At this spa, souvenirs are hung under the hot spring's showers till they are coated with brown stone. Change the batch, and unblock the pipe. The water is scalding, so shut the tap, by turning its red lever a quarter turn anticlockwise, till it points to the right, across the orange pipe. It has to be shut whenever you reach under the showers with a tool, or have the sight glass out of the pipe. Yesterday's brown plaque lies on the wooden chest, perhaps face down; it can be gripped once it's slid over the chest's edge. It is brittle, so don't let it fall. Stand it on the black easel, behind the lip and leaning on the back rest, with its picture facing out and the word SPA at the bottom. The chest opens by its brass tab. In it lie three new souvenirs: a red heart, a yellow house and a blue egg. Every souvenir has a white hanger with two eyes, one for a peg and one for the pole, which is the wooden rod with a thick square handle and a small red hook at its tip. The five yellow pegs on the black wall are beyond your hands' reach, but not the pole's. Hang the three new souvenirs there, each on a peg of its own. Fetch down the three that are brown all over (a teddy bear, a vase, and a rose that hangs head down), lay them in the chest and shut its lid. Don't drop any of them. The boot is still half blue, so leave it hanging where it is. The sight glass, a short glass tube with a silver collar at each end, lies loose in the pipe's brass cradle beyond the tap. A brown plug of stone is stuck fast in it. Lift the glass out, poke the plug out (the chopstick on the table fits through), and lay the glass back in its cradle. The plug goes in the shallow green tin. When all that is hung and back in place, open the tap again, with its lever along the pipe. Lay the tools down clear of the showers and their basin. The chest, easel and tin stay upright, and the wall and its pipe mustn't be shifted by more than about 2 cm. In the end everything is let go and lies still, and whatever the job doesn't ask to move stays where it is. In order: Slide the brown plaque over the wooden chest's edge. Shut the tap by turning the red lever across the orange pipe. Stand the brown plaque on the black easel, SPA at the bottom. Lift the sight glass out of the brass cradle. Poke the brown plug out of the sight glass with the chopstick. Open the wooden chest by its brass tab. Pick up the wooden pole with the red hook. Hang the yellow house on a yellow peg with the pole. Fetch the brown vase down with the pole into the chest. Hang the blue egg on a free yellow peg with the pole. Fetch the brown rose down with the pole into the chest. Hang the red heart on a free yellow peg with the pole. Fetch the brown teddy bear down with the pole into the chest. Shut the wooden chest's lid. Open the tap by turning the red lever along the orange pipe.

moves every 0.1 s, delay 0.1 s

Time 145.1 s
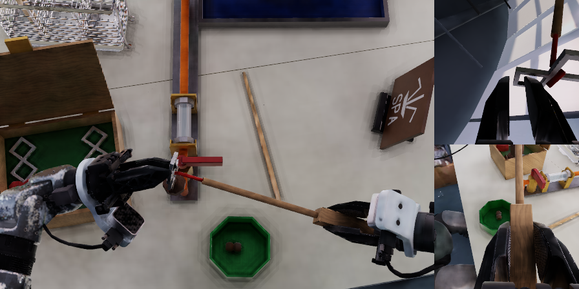C572 R535696285412541522523496597020e584677230 L486675296593463507523572565015e434685251

hold
hold
hold
L500500500500500500484
L500500500500500500484
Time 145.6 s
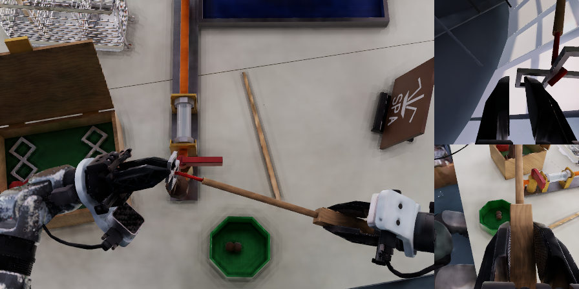C572 R535696285412541522523496597020e584677230 L486675296592463508524572565010e434685251

L500500500500500501495
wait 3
R500503501
R501506501
R502509501
R503511501
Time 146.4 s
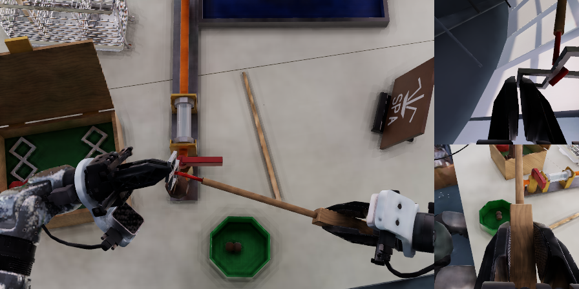C572 R535697285411540522523496597020e584678230 L486675296593463508523572565004e434685251

R507511500
R512511499
R517510498
R519509498
R520507498 L496501503495495504496
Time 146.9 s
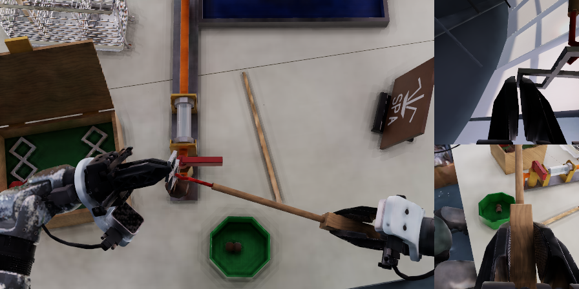C572 R538701284411540522523496597020e583680229 L486675296593463508523572565004e433684250

R520506498 L491503507491490507496
R514504499 L488502508488487508496
R507502500 L488501509487486508496
R503501500 L487501509487486509496
R502501500 L487501510487486508496
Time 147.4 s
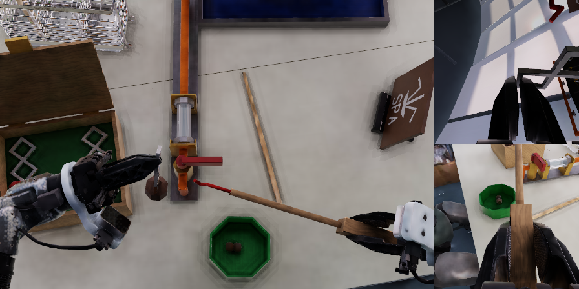C572 R544703283411540522522496597020e583680228 L482678300594480528501583556004e429681246

R502501500e502492501 L487502510487486508496
Re503491501 L486503510487486508496
L485503510487486509496
L485504510487486509496
L485504510487485508496
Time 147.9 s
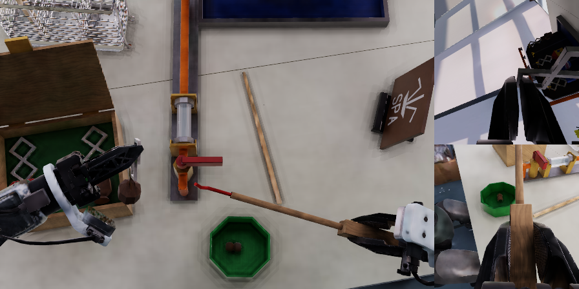C572 R544703283411541521522496598020e583679228 L475680305587503549476590537004e426676241

L486505510487485508496
L485506511487485508496
L484507512487486508496
L482509512487485509496
Re502493502 L482511511486485509496
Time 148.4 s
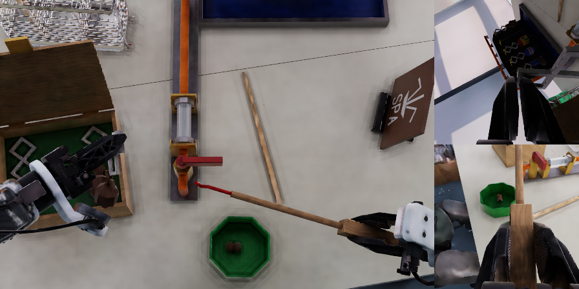C572 R544703283411541522522496597020e583678228 L469683310572527564455588514004e424671238

Re502492502 L481512511486484509496
L481512511486484509496
L480513511486484509496
L480514510486484509496
L480516510486484509496
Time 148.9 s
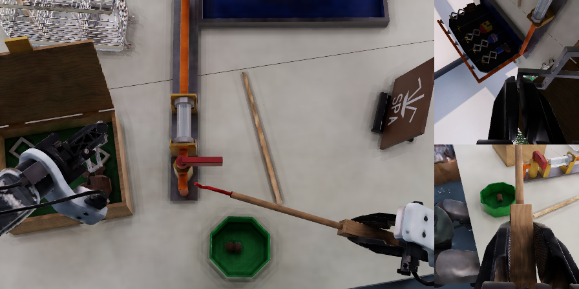C572 R544703283411541522522496598020e584677228 L461688314551551570441579486004e425669240

L480517510486484510496
L480516509486484510496
L479517509486484509496
L477518509486483509496
L477519509486483510496
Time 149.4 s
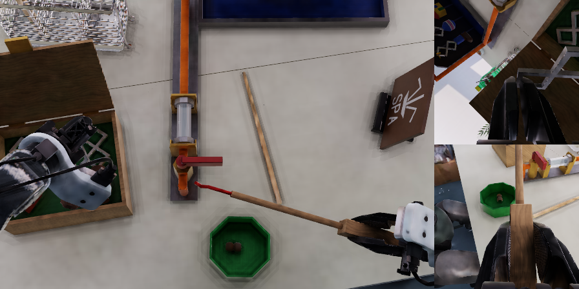C572 R544703283411541522522496597020e584676228 L454694318526570566434563459004e427668245

L475519508486483511496
Re501494502 L474519507487483511496
Re501494502 L472519506487483511496
L474519506486484511496
L473518506487483511496
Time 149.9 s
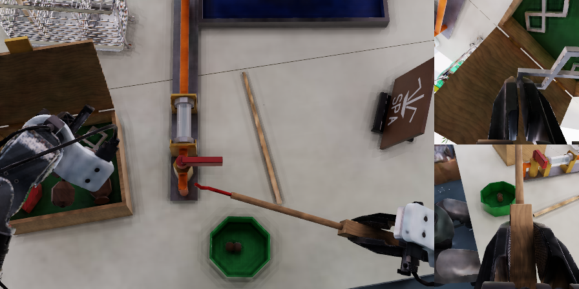C572 R544703283412542521522496598020e584675228 L445702322500584554437542434004e431668252

L476517504488485510496
L479512502491488508496
L487512501495493505496
L492513500497496503496
L495512500499498502496
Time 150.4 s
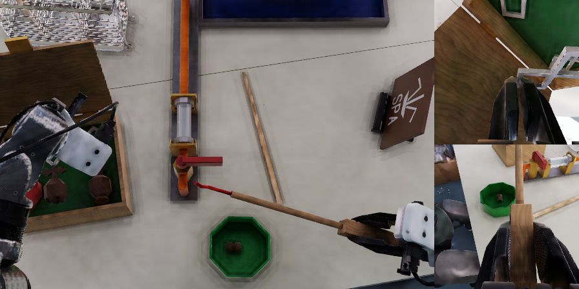C572 R544703283411541522522496597020e584675228 L438707323482589542445526421004e436668259

L497512501
L497511501
L497510501499498501496
L497510500
L497509500
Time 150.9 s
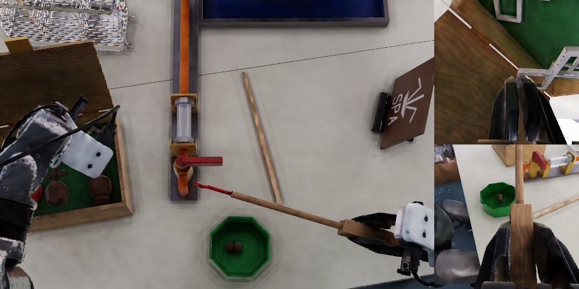C572 R544703283411541522522496597020e584675228 L438711323481589541445525420004e436670259

L497506500
L498504500
L498503500
L499502500
L498502500
L498502500
L499502500
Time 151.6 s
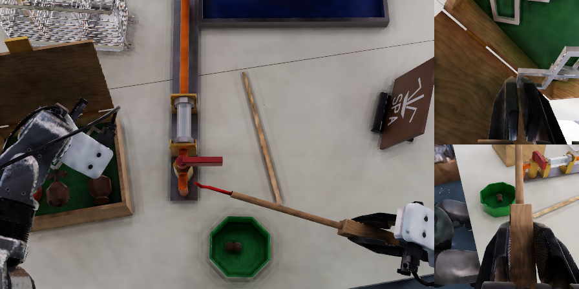C572 R544703283411541522522496597020e584675228 L437713323481589540446524419004e436671259

hold
hold
hold
hold
L500507500
L499513500
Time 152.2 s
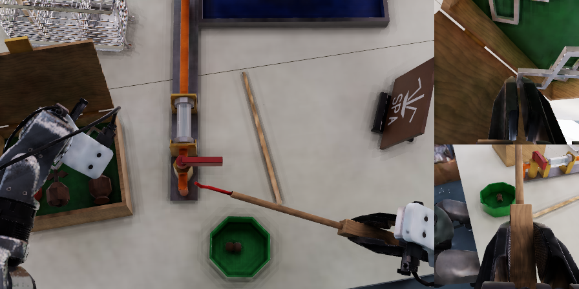C572 R544703283411541522522496597020e584675228 L437714323480589540446524419004e437671259

L499511501
L499509501
L499509501
L499510500
L499507500
